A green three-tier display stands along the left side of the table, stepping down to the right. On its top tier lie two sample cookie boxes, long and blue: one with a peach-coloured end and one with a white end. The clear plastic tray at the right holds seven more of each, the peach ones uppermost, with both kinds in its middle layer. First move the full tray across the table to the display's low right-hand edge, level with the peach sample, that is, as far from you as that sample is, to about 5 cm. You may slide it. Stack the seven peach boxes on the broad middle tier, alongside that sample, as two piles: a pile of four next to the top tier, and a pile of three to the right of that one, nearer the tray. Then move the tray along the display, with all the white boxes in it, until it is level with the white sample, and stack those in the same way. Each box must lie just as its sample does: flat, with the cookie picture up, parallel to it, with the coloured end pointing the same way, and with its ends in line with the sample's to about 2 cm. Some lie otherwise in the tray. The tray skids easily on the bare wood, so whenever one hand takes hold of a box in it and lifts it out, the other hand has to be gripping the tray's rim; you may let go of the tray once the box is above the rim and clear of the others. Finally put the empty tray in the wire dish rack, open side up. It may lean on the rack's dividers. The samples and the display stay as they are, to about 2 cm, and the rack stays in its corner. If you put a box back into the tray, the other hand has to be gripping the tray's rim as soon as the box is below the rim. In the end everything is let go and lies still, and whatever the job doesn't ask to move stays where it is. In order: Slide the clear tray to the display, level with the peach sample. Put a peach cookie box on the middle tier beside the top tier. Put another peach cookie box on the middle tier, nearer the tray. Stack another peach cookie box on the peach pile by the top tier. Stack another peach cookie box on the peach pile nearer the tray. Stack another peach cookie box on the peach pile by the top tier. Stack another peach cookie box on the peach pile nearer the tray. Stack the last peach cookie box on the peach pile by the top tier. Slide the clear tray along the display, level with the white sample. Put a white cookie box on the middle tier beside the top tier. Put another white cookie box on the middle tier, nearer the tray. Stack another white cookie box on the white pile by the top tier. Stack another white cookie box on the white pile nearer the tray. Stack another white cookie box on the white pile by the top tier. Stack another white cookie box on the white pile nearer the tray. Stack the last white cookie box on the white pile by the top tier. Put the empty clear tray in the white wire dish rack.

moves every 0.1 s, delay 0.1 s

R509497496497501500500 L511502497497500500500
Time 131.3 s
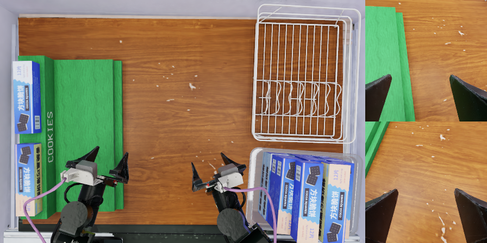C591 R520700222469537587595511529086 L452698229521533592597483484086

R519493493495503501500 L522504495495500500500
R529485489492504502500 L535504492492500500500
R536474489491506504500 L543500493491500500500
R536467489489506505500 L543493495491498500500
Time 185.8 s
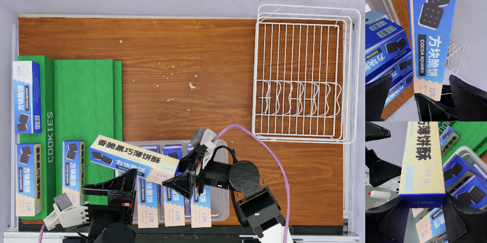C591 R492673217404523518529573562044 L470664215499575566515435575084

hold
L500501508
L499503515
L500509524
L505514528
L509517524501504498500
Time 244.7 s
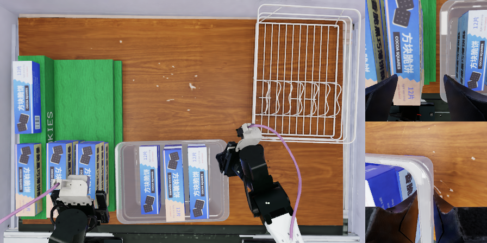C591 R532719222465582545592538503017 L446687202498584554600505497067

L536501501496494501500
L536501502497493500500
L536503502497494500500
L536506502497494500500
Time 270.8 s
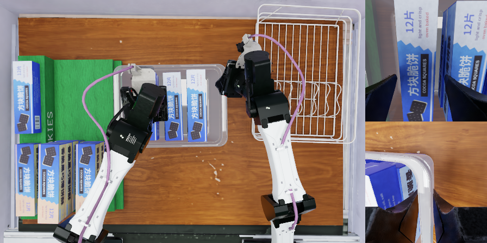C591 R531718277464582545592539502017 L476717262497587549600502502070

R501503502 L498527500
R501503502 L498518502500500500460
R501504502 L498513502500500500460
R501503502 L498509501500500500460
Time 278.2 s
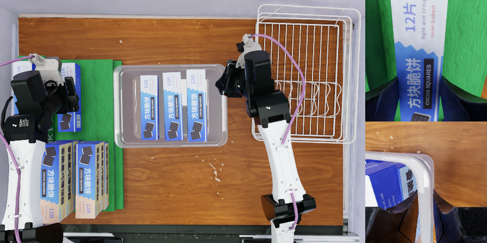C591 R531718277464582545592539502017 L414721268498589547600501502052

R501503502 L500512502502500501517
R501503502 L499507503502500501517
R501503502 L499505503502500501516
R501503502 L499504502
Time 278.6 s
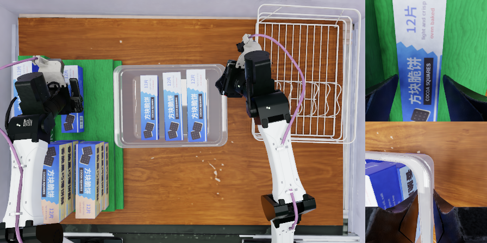C591 R531718277464582545592539502017 L414722268498588548600501502067

R501503502 L500507500
R501504502 L500510499
R501503502 L500511498
R501503502 L500499495
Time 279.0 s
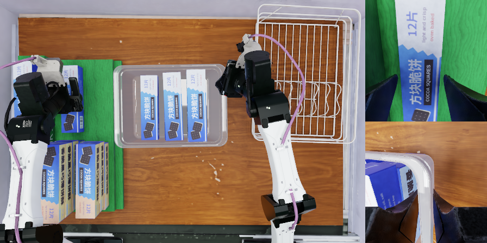C591 R531718277464582545592539502017 L414722268498587549600501502067

R501503502 L500485494
R501503502 L501471496499499500500
R501503502 L503457497500498500500
R501503502 L514454500503494499500
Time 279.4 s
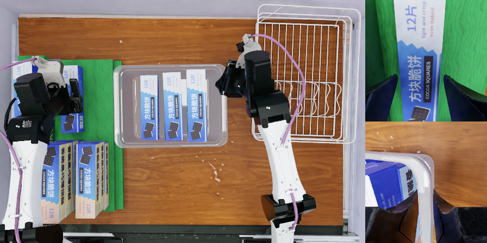C591 R531718277464582545592539502017 L414719268498587548600501502067

R501504502 L527461497504490497500
R501503502 L540473490502488494500
R501503502 L549479489502488492500
R501503502 L549484488502489490500
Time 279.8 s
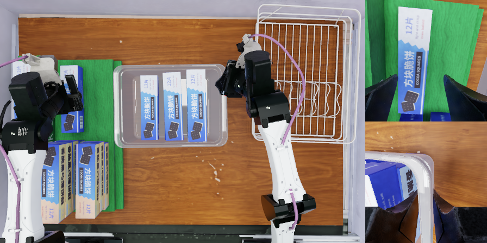C591 R531718277464582545592539502017 L423707269496584554599498510067

R501503502 L546488487501489489500
R501503502 L544488490502491487500
R501503502 L544486494503492486500
R501503502 L546485495503495486500
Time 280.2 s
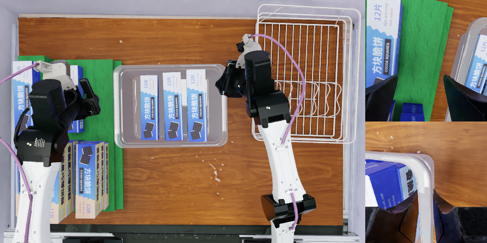C591 R531718277464582545592539502017 L435703265500583556598488518067

R501503502 L548484497504497485500
R501503502 L551485498504499485508
R501503502 L553486498503500485508
R501503502 L554488498503501486506
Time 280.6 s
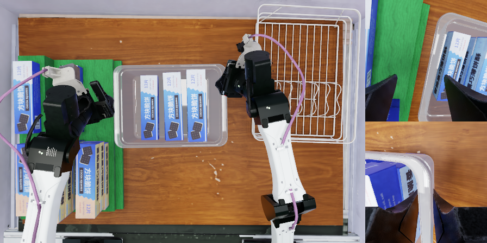C591 R531718277464582545592539502017 L447698264508580559595476519074

R501504502 L554490498502502488500
R501504502 L554493498502503491500
R501503502 L553495497502503494500
R501504502 L553498498502503497500
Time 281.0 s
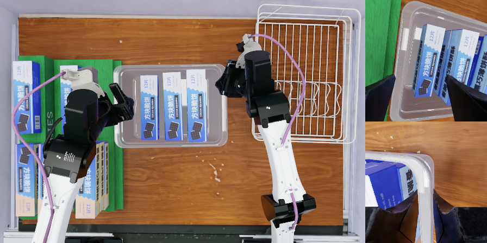C591 R531718277464582545592539502017 L462696262516579560594469516075

R501503502 L552500500502503500500
R501503502 L550503501503502503500
R501503502 L548507504503502506500
R501503502 L547515504501501509500
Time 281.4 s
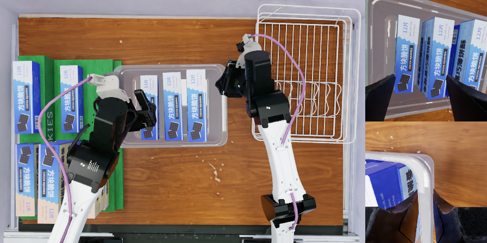C591 R531718277464582545592539502017 L477693259520576562594468509075

R501504502 L546520504500500511500
R501504502 L545520501500500512500
R501504502 L542519497501499512500
R501503502 L541516495502499512500
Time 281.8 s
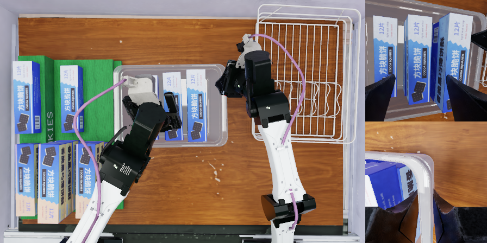C591 R531718277464582545592540502017 L493694259516574565597475504075

R501503502 L538515496502499512500
R501503502 L527515498501498510500
R501503502 L521518499500497510500
R501503502 L516521499500497509500
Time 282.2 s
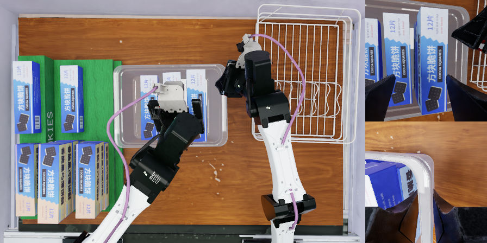C591 R531718277464582545592540502017 L504693258513572569598481501075

R501503502 L516519501500497509500
R501504502 L517520499500498508500
R501503502 L514519499499499507500
R501503502 L508523499498498506500
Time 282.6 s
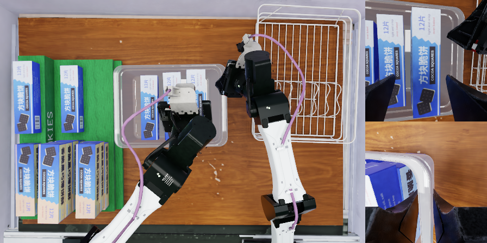C591 R531718277464582545592540502017 L509693258510570571599484501075

R501503502 L504525500498498505500
R501503502 L503526501498498505500
R501503502 L504529501498498505500
R501503502 L505530501498499504500
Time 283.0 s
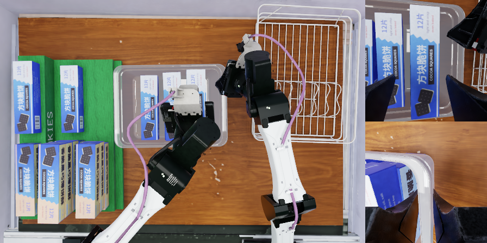C591 R531718277464582545592540502017 L509695258508570571599486502075

R501504502 L506527501498499503500
R501503502 L506524501498499503500
R501503502 L507517501
R501503502 L507516501
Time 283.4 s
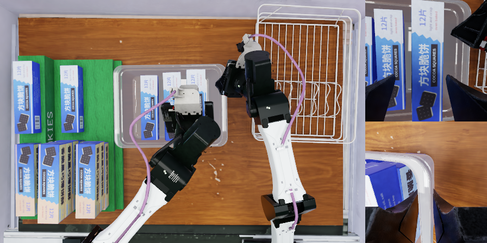C591 R531718277464582545592540502017 L509698258507571570599487502075

R501503502 L506516501
R501504502 L506516501
R501503502 L506515501
R501503502 L504512501
R501503502 L502504502
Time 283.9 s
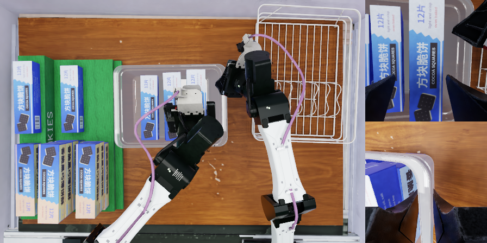C591 R531718277464582545592540502017 L510703257506572569599490503075

R501503502 L500496502
R501503502 L499493502
R501503502 L499495501
R501504502 L498498499
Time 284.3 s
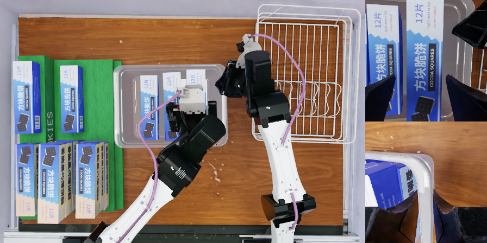C591 R531718277464582545592540502017 L511703258505572570599489503075

R501503502 L498499499
R501503502 L499499499
R501504502 L499499499
R501503502 L499499499
R501503502 L499499499
R501504502
R501504502
R501503502
R501504502
R501503502 L503507498
R501503502 L507515497
R501503502 L508523499
R501503502 L508524500
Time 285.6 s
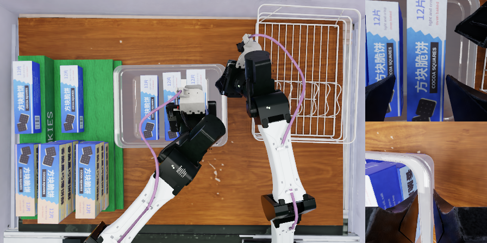C591 R531718277464582545592540502017 L510707257504573568600491504075

R501503502 L508519502
R501503502 L506514503503500498500
R501503502 L506503503503500498460
R501503502 L506498503503500498460
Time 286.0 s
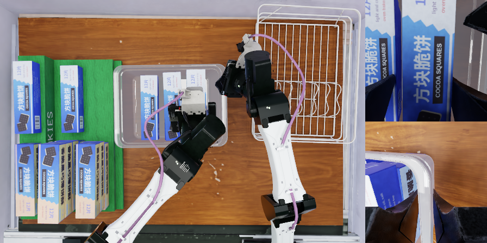C591 R531718277464582545592540502017 L511713257504572569599491504065

R501503502 L504499501501501498460
R501503502 L504499500501501499460
R501503502 L504499500501501499460
R501503502 L504499500501501499460
